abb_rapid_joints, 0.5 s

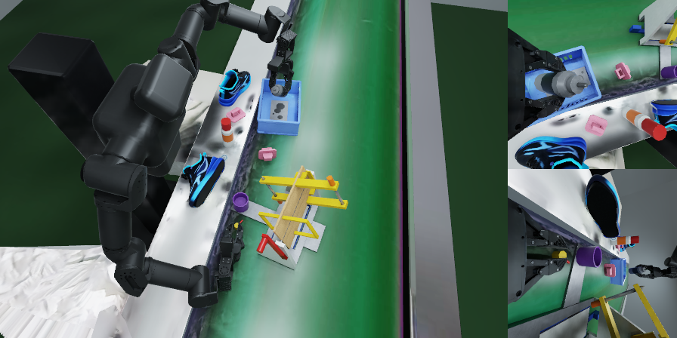R joints 2 -28 19 -68 -4 -33 76, 258 -91 -12, -13 92 -38, 99 14 0, 23. L joints 73 84 59 -84 5 -29 -73, 301 528 161, -3 -25 -97, -97 24 -3, 53. Camera 441 -513 1197, -13 50 -86, 97 24 -1
T_ROB_R: MoveAbsJ [1.8,-27.9,19.4,-67.9,-3.9,-32.8,76.3], vmax, fine, tool0;
T_ROB_R: g_MoveTo 22.7;
T_ROB_L: MoveAbsJ [73.2,84.2,58.5,-83.8,5.2,-29.1,-72.8], vmax, fine, tool0;
T_ROB_L: g_MoveTo 53.4;

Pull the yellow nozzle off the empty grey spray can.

T_ROB_R: g_MoveTo 0.0;
T_ROB_L: MoveAbsJ [76.9,92.4,53.7,-68.0,4.2,-38.9,-64.7], vmax, fine, tool0;
T_ROB_L: g_MoveTo 12.2;
